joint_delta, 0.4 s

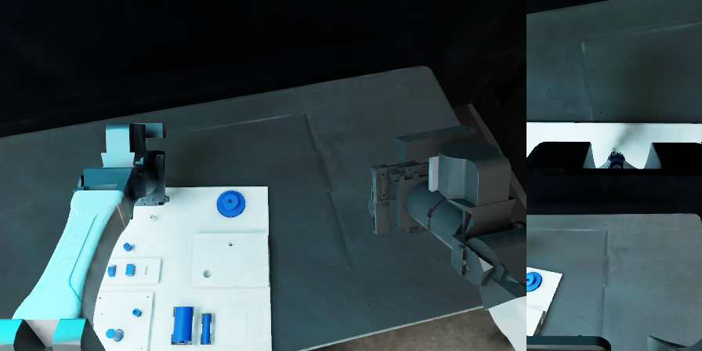R joints -1 73 70 -41 -1 0, 335 -253 218, 72 0 -69, -1 -100 -1, 73. L joints -12 127 106 -37 0 0, 507 144 59, 50 -10 -86, -20 -98 0, 12. Camera 145 9 794, 44 -11 -89, -22 -98 1

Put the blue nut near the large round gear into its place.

L504504504501504502488
